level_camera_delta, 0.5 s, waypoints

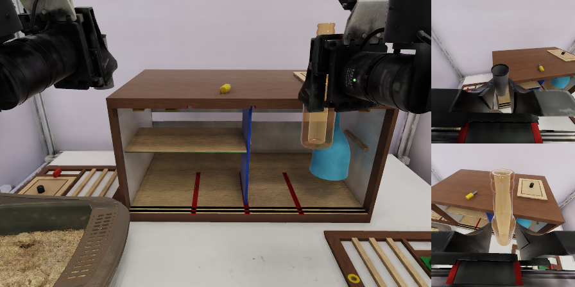R 171 112 472, -19 7 98, 98 -3 19, 52. L -183 64 474, 16 -15 97, 99 1 -16, 33. Camera 425, 0 40 92, 100 0 0

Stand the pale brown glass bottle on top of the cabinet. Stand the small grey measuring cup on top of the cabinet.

R504414497503489503477 L493487496497508501483
